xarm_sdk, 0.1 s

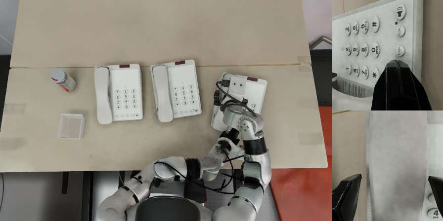R 399 -193 69, 63 -10 -77, -16 -99 -1, 68. L 284 -236 28, 65 -55 -53, -57 10 -81, 0. Camera 147 14 863, 22 1 -97, 5 -100 0
right.set_servo_cartesian([399.4, -192.7, 69.0, -179.5, -39.7, -9.6])
right.set_gripper_position(679)
left.set_servo_cartesian([284.0, -236.3, 28.4, -122.9, -14.4, -121.1])
left.set_gripper_position(0)

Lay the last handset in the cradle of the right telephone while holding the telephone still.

right.set_servo_cartesian([398.2, -192.7, 77.0, -179.6, -39.7, -9.5])
right.set_gripper_position(697)
left.set_servo_cartesian([280.6, -234.6, 24.1, -125.6, -13.9, -120.2])
